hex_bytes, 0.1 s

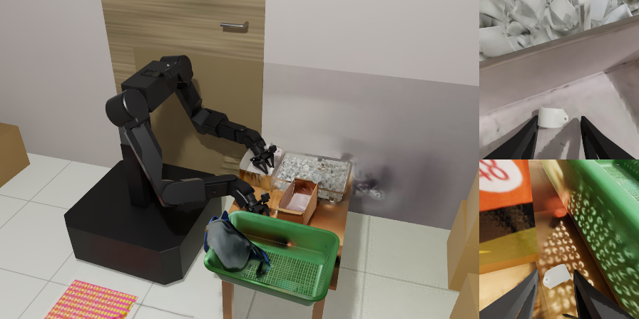R 105 1231 1335, 57 57 -60, -65 -14 -75, 39. L 139 1233 1718, 48 78 -41, -64 -1 -77, 44. Camera 1249, 0 56 83, 100 0 0

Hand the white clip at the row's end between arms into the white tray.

8027FD8057FB7F57F79F18008008008008008008C7
